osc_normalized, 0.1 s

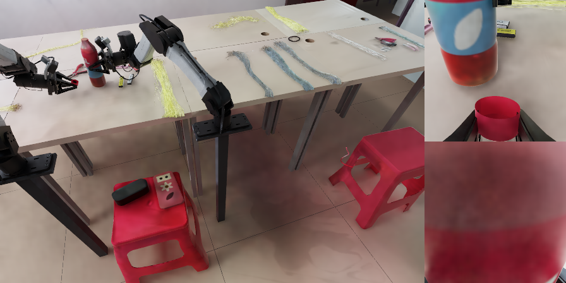R 437 105 96, -6 100 -4, 100 6 -1, 59. L 400 200 39, 6 -94 -35, -100 -6 0, 28. Camera -605 -137 597, 66 -18 -73, -28 -96 -2

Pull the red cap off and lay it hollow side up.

[0.000, 0.000, 0.000, 0.000, 0.000, 0.000, 0.60, -0.002, 0.000, -0.018, 0.000, 0.000, 0.000, 1.00]
